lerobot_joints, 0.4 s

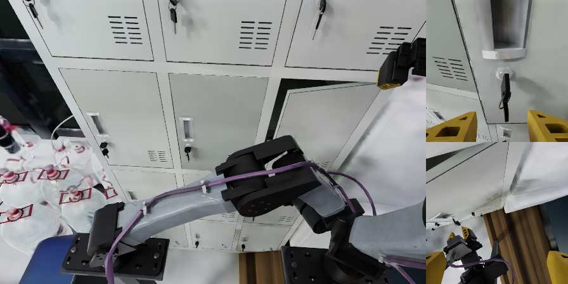R joints -26 70 88 -79 -5 -9, 240 -329 291, 47 -13 -87, -27 -96 -1, 79. L joints -76 159 112 -46 -72 -93, 266 -185 -56, 92 25 -31, 26 -97 -2, 35. Camera -143 25 525, 68 3 -73, 6 -100 2
{"right_j1.pos": -25.8, "right_j2.pos": 69.9, "right_j3.pos": 88.2, "right_j4.pos": -79.3, "right_j5.pos": -5.4, "right_j6.pos": -8.9, "right_grip.pos": 85, "left_j1.pos": -75.7, "left_j2.pos": 159.3, "left_j3.pos": 111.5, "left_j4.pos": -46.4, "left_j5.pos": -72.2, "left_j6.pos": -93.2, "left_grip.pos": 38}

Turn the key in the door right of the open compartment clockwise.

{"right_j1.pos": -25.8, "right_j2.pos": 69.9, "right_j3.pos": 88.2, "right_j4.pos": -79.2, "right_j5.pos": -5.4, "right_j6.pos": -8.9, "right_grip.pos": 86, "left_j1.pos": -73.8, "left_j2.pos": 158.6, "left_j3.pos": 107.1, "left_j4.pos": -29.0, "left_j5.pos": -73.7, "left_j6.pos": -81.6, "left_grip.pos": 38}
